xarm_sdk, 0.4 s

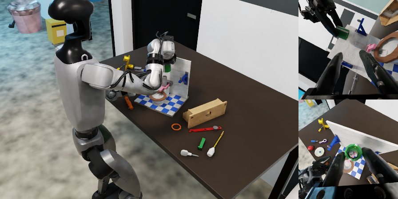R 373 -32 210, 44 53 -72, 81 -58 6, 40. L 301 15 124, 93 -27 27, 11 -48 -87, 40. Camera -293 -829 783, 47 65 -60, 81 -58 0
right.set_servo_cartesian([373.5, -32.1, 210.0, 175.2, -43.5, 57.6])
right.set_gripper_position(474)
left.set_servo_cartesian([300.7, 14.6, 124.0, -72.9, -24.5, -113.4])
left.set_gripper_position(473)

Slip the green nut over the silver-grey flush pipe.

right.set_servo_cartesian([378.3, -20.4, 175.5, 181.5, -44.6, 51.4])
right.set_gripper_position(0)
left.set_servo_cartesian([298.5, 11.9, 124.8, -72.5, -24.3, -113.7])
left.set_gripper_position(480)
